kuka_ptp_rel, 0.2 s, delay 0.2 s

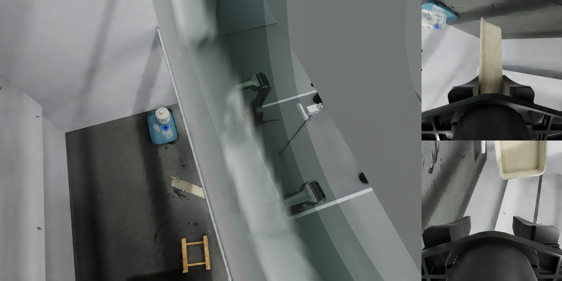R joints -3 89 -76 86 39 -15, 458 -187 278, 80 58 -14, -3 28 96, 66. L joints 1 93 -90 -62 45 59, 461 163 284, 73 -62 -30, 61 78 -14, 31. Camera 522 328 1325, -13 -37 -92, -94 33 0

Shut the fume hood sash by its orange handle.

R: PTP_REL {A1 1.11, A2 -3.85, A3 -1.30, A4 -19.99, A5 -2.29, A6 23.39}
R: GRIP(68.1)
L: PTP_REL {A1 -0.46, A2 -0.84, A3 0.09, A4 9.92, A5 -2.83, A6 -5.21}
L: GRIP(24.2)
